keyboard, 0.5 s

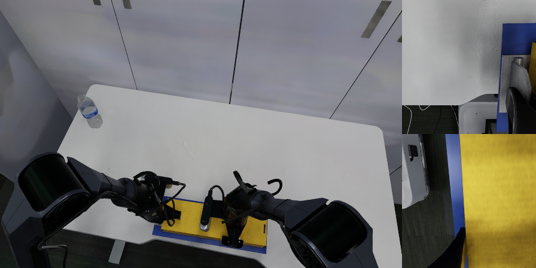R 92 855 213, 0 100 -1, 17 0 99, 91. L -124 857 239, 2 100 9, 99 -1 -16, 3. Camera 958, 0 85 52, 100 0 0

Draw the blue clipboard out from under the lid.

R> a1 f4 x12 L> a68 f2 w13 x3
